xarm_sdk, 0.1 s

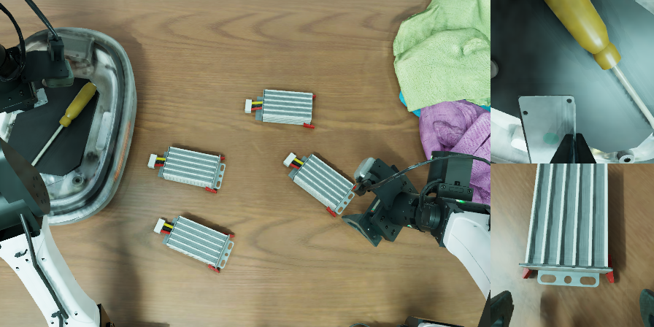R 262 -192 37, 35 53 -77, 81 -59 -4, 83. L 407 399 143, -3 0 -100, -92 -38 2, 2. Camera 30 27 906, 33 -1 -94, 0 -100 1
right.set_servo_cartesian([262.0, -192.3, 36.6, -177.4, -39.6, 52.1])
right.set_gripper_position(784)
left.set_servo_cartesian([407.3, 398.8, 142.5, 178.6, 0.6, -67.4])
left.set_gripper_position(17)

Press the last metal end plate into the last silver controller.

right.set_servo_cartesian([262.0, -192.4, 36.8, -177.4, -39.6, 52.1])
right.set_gripper_position(791)
left.set_servo_cartesian([405.3, 392.7, 162.7, 181.4, 0.9, -67.4])
left.set_gripper_position(4)
